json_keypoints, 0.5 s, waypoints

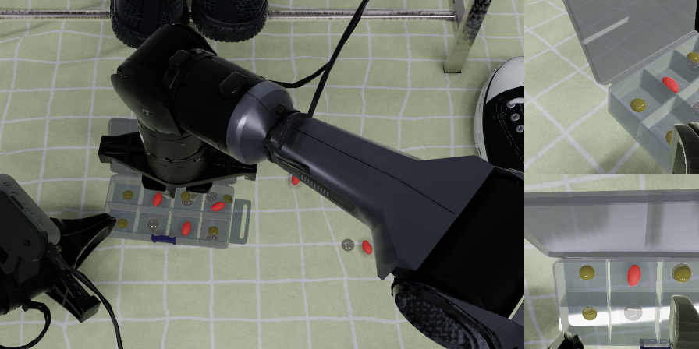R 306 60 55, 3 3 -100, -11 -99 -3, 15. L 270 145 31, 61 -65 -45, -72 -69 1, 0. Camera 12 -1 714, 42 -3 -91, -1 -100 2
{"right": {"points": [303.1, 56.2, 174.8, 308.2, 77.6, 55.5, 304.1, 42.6, 54.3]}, "left": {"points": [196.0, 222.1, 85.1, 262.4, 137.6, 30.6, 276.8, 151.4, 30.5]}}

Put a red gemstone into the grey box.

{"right": {"points": [293.8, 0.5, 188.0, 306.8, 23.5, 68.9, 302.1, -20.3, 68.1]}, "left": {"points": [197.9, 222.4, 80.4, 264.5, 139.3, 24.1, 278.8, 153.3, 23.9]}}
